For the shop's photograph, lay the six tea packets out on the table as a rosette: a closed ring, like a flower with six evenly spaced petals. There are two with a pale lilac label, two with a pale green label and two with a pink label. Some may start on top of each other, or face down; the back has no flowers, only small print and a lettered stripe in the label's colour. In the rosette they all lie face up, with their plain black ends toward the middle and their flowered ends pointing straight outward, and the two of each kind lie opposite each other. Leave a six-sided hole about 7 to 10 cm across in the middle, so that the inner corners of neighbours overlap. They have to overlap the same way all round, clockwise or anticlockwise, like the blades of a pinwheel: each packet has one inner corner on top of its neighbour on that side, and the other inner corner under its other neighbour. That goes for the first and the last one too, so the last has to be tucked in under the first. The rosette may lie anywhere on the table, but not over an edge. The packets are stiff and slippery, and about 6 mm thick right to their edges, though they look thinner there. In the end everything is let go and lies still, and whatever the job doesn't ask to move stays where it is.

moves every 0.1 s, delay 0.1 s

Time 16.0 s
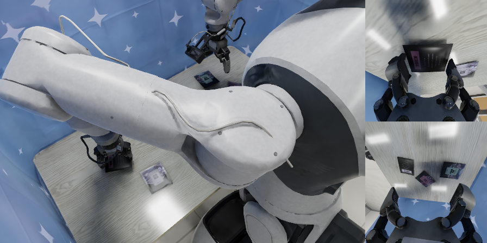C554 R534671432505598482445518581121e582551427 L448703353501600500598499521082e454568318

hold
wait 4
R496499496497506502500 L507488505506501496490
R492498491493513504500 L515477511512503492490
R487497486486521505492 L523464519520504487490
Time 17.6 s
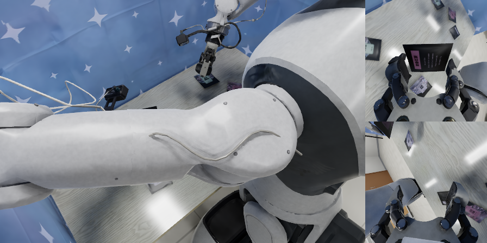C554 R518666413466569436508570571101e591565437 L477670374549555567585451479082e452570287

R484501481472518496494 L532489520528502486490
R484501481471516495500 L531494517525502487490
R485502481469515493500 L529498515522502488490
R484502481469513493500 L521502511516501491490
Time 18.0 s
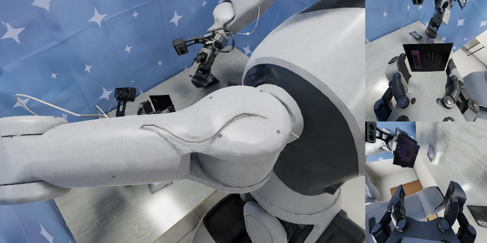C554 R511664404451541423527591531094e592580440 L490663383558514580574449456082e451584293

R484502481469511493500 L515504508510500494490
R485503482471508493500 L506503504504500497490
R487503483473506493500 L502502501
R491503487480504495500
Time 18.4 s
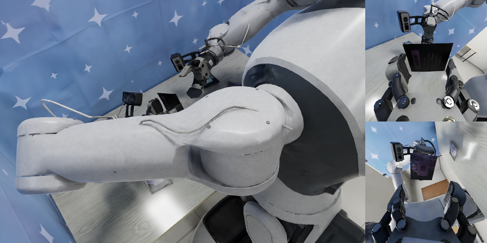C554 R504663397443511419538591486094e592597439 L495664385559500581570450449082e452593299

R494504491487502497500
R497503496494501499500
R499502498
hold
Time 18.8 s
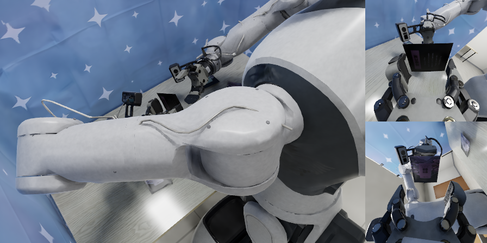C554 R502663394441500419540587471094e590605436 L494664385559500581570450449082e452593299

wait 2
R490499486
R479498472
R481497469
R486498476
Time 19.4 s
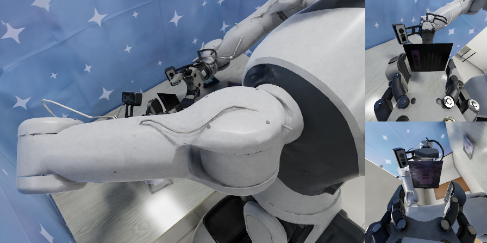C554 R497663388440501420540587471094e588605435 L494664385559500581570450449082e452593299

R491500486
R494500489
R496501494
R497501495
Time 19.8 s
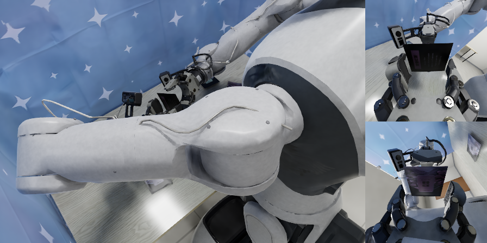C554 R493663382441500420540587471094e585606433 L494664385559500581570450449082e452593299

R498501498500500500467
R499500499500500500467
R500500500500500500479
R500500500500500500483
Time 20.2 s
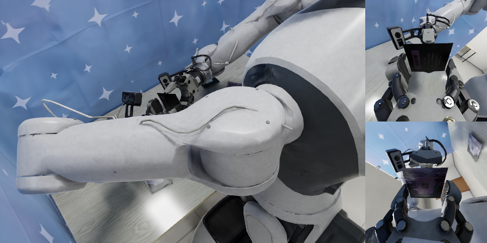C554 R492663381441500419540587471078e584606433 L494664385559500581570450449082e452593299

R500500500500500500483
R500500500500500500483
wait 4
L500500500500500500523
L500500500500500500523
L500500500500500500517
